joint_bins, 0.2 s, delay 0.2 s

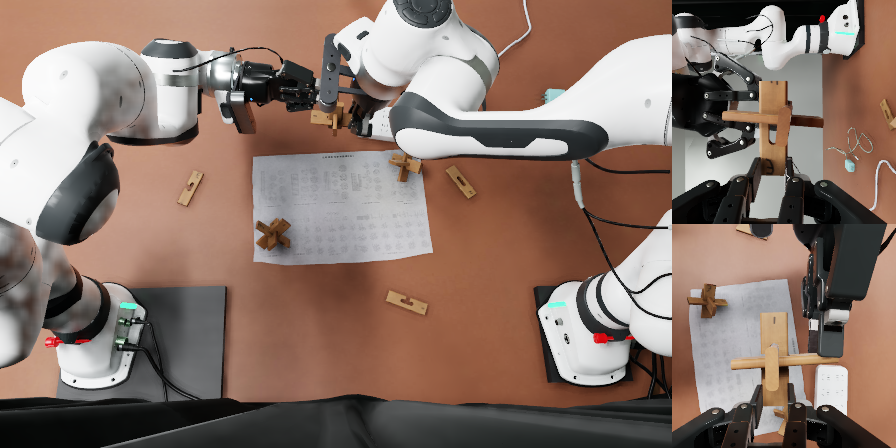R joints 62 -1 -4 -121 -2 134 -27, 323 -19 308, 14 19 -97, 99 -8 12, 27. L joints 87 -23 -115 -134 -119 85 -130, 376 28 313, -16 -99 0, 1 0 -100, 27. Camera -165 29 1102, 33 -1 -94, -1 -100 1

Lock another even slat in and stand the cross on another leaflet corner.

126 128 128 132 134 121 121 1 128 128 128 128 128 128 128 0
